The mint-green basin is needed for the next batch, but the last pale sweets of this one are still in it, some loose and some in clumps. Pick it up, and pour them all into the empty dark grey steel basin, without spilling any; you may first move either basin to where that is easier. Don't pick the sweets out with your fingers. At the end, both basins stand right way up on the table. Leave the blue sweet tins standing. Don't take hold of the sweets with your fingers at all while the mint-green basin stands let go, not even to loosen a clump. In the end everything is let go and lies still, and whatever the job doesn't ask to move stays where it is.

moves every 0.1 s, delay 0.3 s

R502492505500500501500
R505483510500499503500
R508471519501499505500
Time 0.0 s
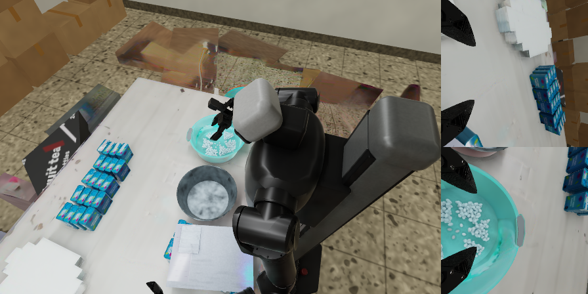C555 R485761456445583504506499600092e582719409 L420760269438560551565502576093e540717268

R511465523501499506500
R511460527501499506500e512492523
R512459528501499506500e511491525
R513457530501499507500
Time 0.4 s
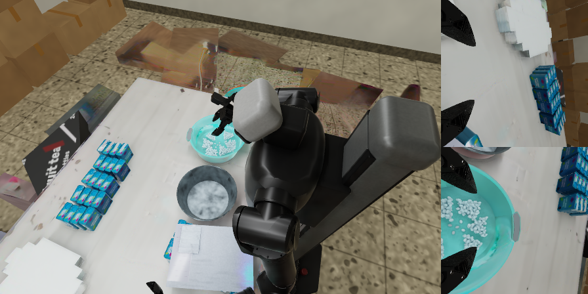C555 R487751461439580502503500600092e584717413 L420760269438560551565502576093e540717268

R513458529501499507500
R513457530501499507500
R512456529501499507500
R511462526501500506500
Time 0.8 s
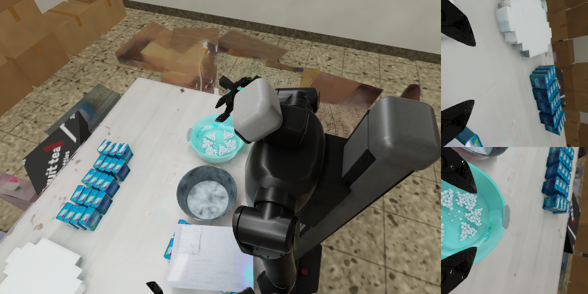C555 R492735472432574500501501600092e587714422 L420760269438560551565502576093e540717268

R509467523501500505500
R505482513e506492513
R502493506e506495507
hold
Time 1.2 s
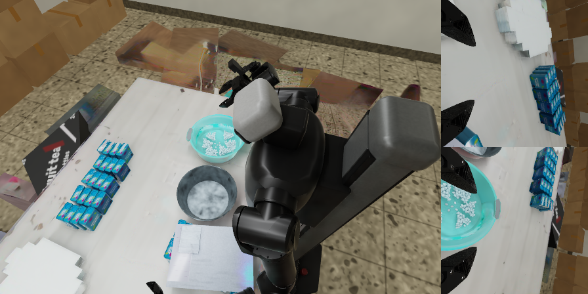C555 R496720481426568498498501600092e588712428 L420760269438560551565502576093e540717268

hold
hold
L502498512500502498461
L503496523499504496461
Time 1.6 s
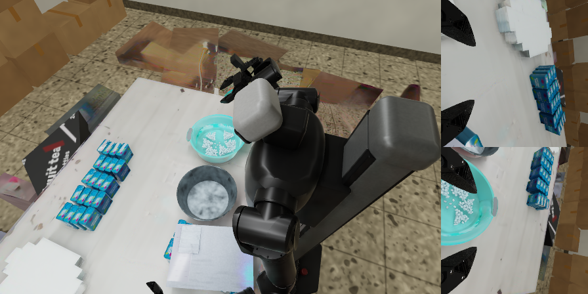C555 R496718482426567499499500600092e589710430 L420760269438560551565502576093e540717268

L504494532499506495467e499495486
L504493535499507495484e497494482
L506494535498508494500
L505494536499507494500
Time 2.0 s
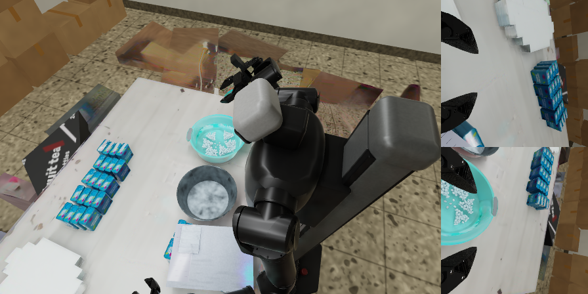C555 R496718482426567499499500600092e589710430 L421760274442562553567499574064e539717267

L504493536499507495500
L504493537499507495500e485497489
L505494537499507495500e482496489
L506495536498507495500
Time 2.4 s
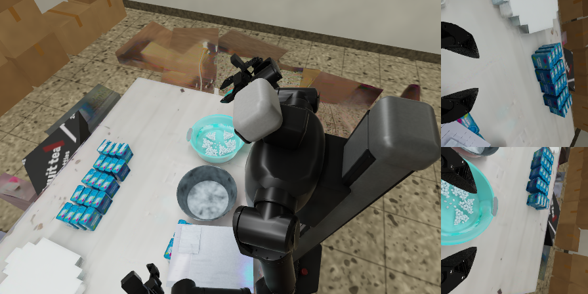C555 R496718482426567499499500600092e589710430 L424757290455568557574494567055e535715262

L507497536499507494500
L507497536499507494500
L507499535499507495500
L508499536499507495500
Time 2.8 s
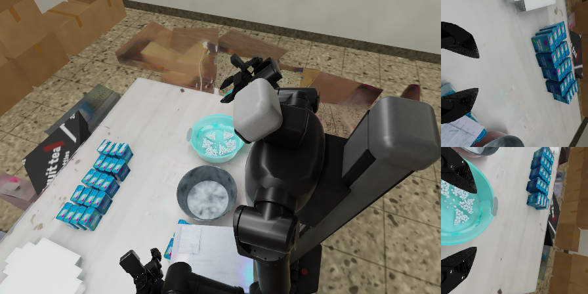C555 R496718482426567499499500600092e589710430 L426756304466573560579488560055e528714259

L510502535499507494500
L510502535499507494500
L511505534499507494500
L511505534499507495500
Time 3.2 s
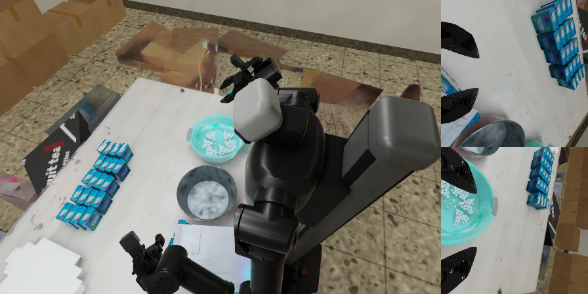C555 R496718482426567499499500600092e589710430 L429756316476575561582482554055e521714260

L512507532499506494500
L513508532499506494500
L513510531498507494500
L514510531499507494500
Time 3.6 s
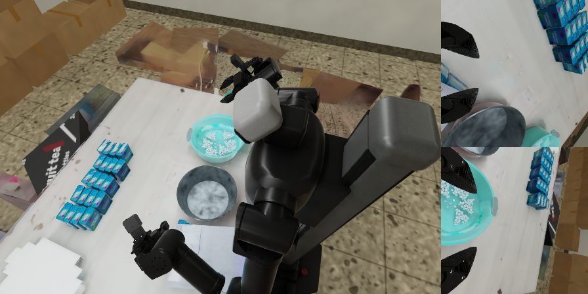C555 R496718482426567499499500600092e589710430 L434758330488578562585476546055e512714263

L515511530499506495500
L516512530499506494500
L510508519499504496500
L508507516500503497500e497503515
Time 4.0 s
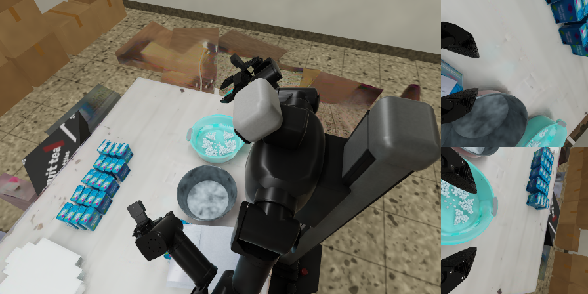C555 R496718482426567499499500600092e589710430 L440762343502579561587468538055e505714268

L509508517500503497500e498504516
L511508520500504496500
L506504511
L504504509499501499500
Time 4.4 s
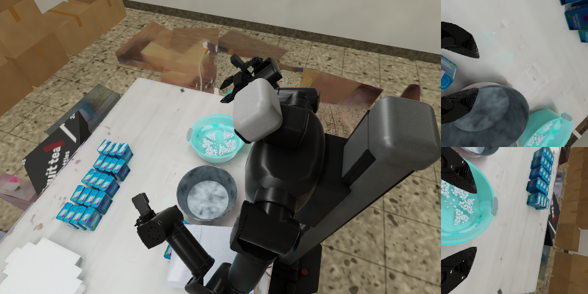C555 R496718482426567499499500600092e589710430 L444766351509579560587464534055e502715273

L505505509499501498500
L505504510500502498500
L504503507
L504502507500502499500
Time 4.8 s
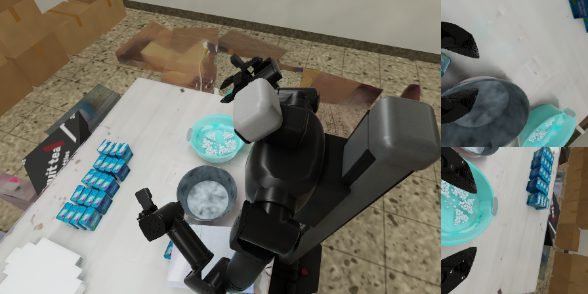C555 R496718482426567499499500600092e589710430 L446768355513579559587462532055e501715276

L504503506
L503502507500501499500
L503502506500501498500
L502502505
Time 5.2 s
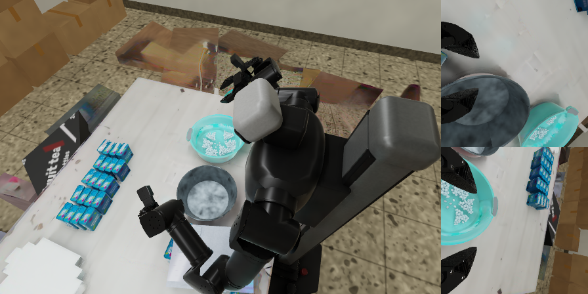C555 R496718482426567499499500600092e589710430 L447769358515579559587461530055e500715279

L502501503e503502506
L502500502e504502505
hold
hold
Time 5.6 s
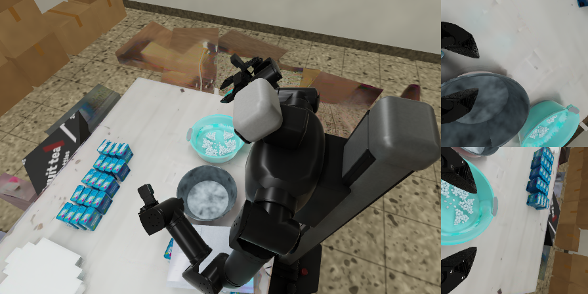C555 R496718482426567499499500600092e589710430 L448770359517579559586460530055e499715280

hold
L501508505
L503514510
L505519514
L505521515
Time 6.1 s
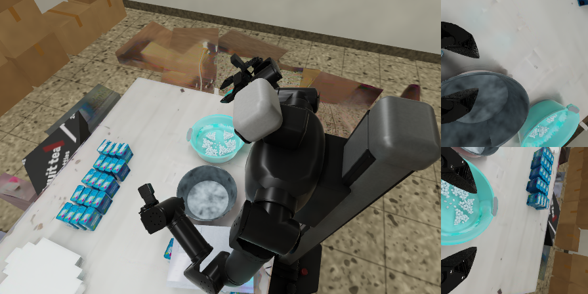C555 R496718482426567499499500600092e589710430 L448771360517579559587460530055e501716282

L504514509
L504512508
L502513510
L504513510
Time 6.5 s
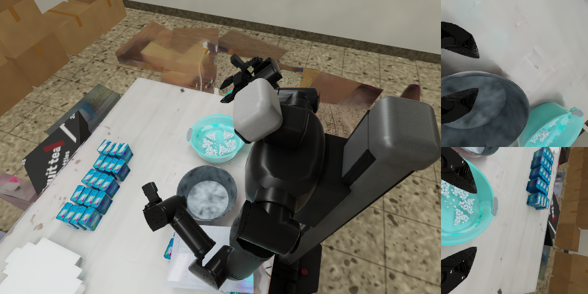C555 R496718482426567499499500600092e589710430 L450778365517579559586459530055e503717287

L503507506e497499500
L502506505e496499498
L500507503
L501506504
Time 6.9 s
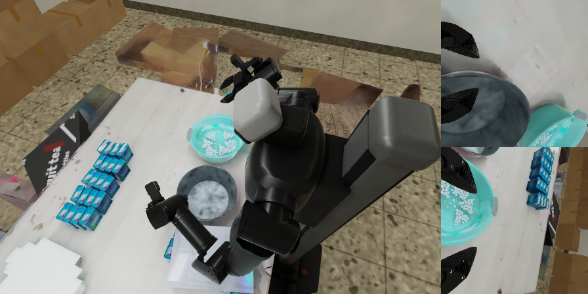C555 R496718482426567499499500600092e589710430 L451782369517579559586459529055e503717289

L502505505
L501505505
L502505505
L501504505e495498497
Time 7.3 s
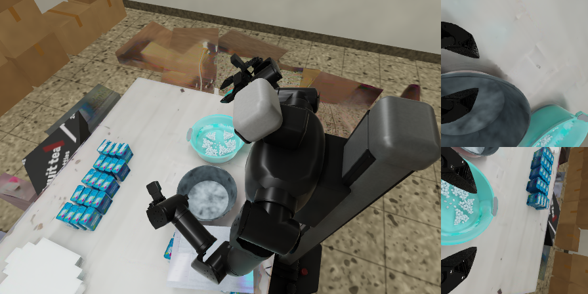C555 R496718482426567499499500600092e589710430 L451785370517579559586459530055e503717290

L501503504e493497495
L499502499
hold
hold
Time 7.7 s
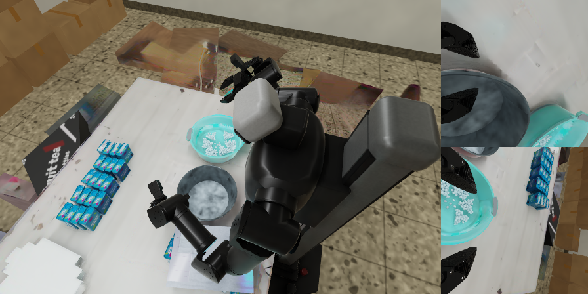C555 R496718482426567499499500600092e589710430 L452786372517579559586459530055e502717290

hold
L500500499500501500460
L500500500500501500460
L500500500500500500460
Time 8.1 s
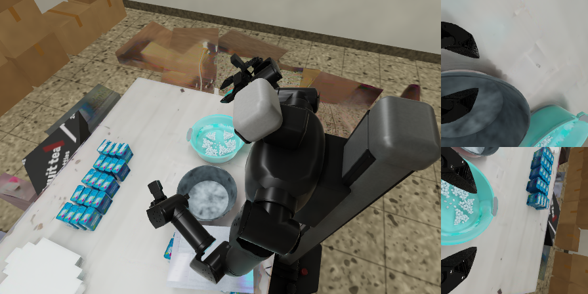C555 R496718482426567499499500600092e589710430 L451786372517579559586459530055e502717289

L500499501500500500473
L500499501500500500485
L500500500500500500493
L500500500500500500493
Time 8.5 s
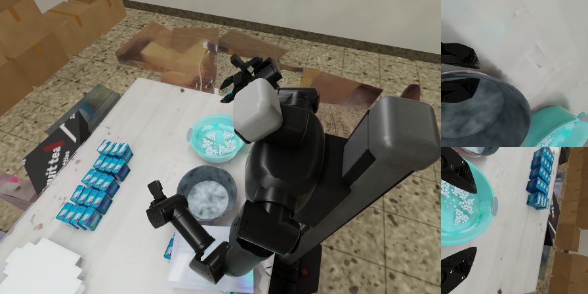C555 R496718482426567499499500600092e589710430 L451787372518579559586459529009e501717289

L500500500500500500493
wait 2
L496492501
L492484502500498500493
L481479503501493501493
L473480503501489501493
L468487502501484501493
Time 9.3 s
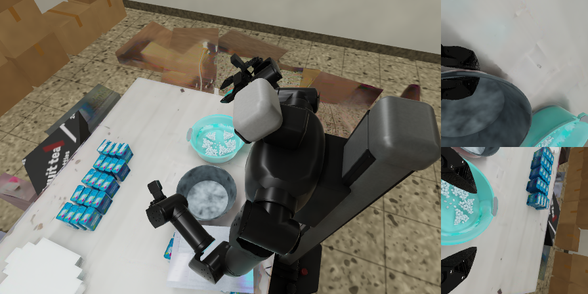C555 R496718482426567499499500600092e589710430 L450785371517580558586459531009e501716290

L466492502502482500493
L469495500502481499493e501500515
L469497498501481499493e501499514
L471495496502482500493
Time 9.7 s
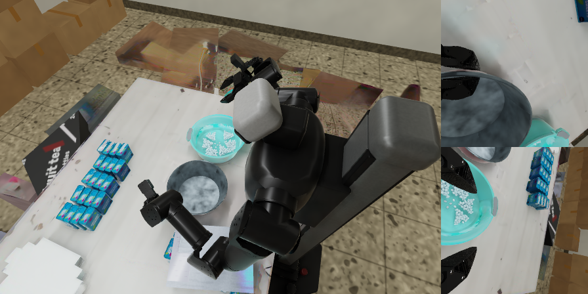C555 R496718482426567499499500600092e589710430 L440780371505580560580461546009e500716294

L474495495502482500493
L478497490502481499493
L480497487502481500493
L482497482502481500493
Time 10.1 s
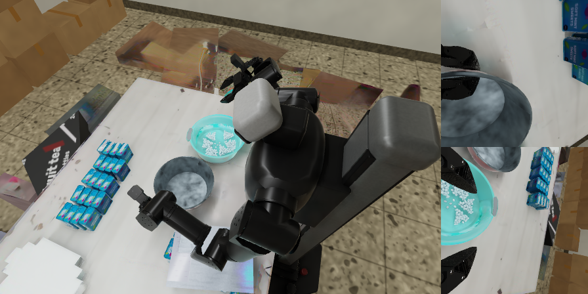C555 R496718482426567499499500600092e589710430 L426780368487580558563461568009e502716300

L483498480501481500493
L483498479501482500493
L482497479502482501493
L482497479502481501493
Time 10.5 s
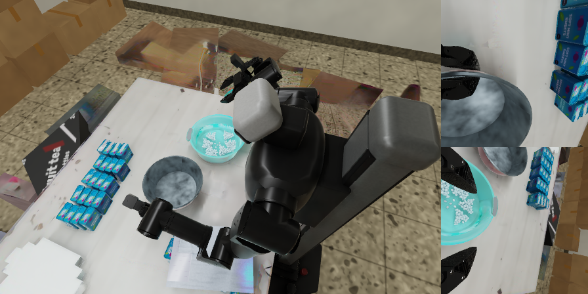C555 R496718482426567499499500600092e589710430 L419780361472580553542461582009e506718300

L484498480501482500493
L490498488501489500493
L491502493502492501493
L491505494502492501493e503501492
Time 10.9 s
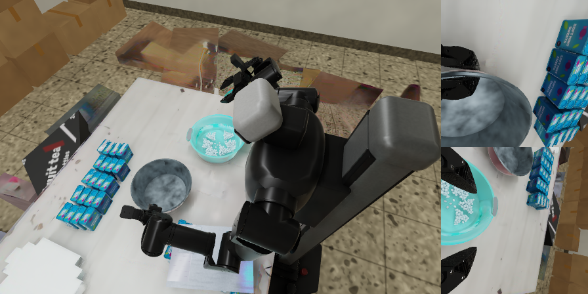C555 R496718482426567499499500600092e589710430 L412780352459580543519461590009e509719298

L491506493501492500493e502501491
L495503496500496500493
L497503500
L497503502502499501493
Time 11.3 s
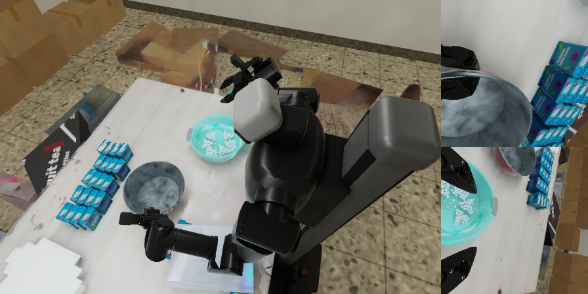C555 R496718482426567499499500600092e589710430 L409782348454580539508460591009e511720296

L496504501e496499485
L496504500e493499482
L497505499500499500493
L497505500
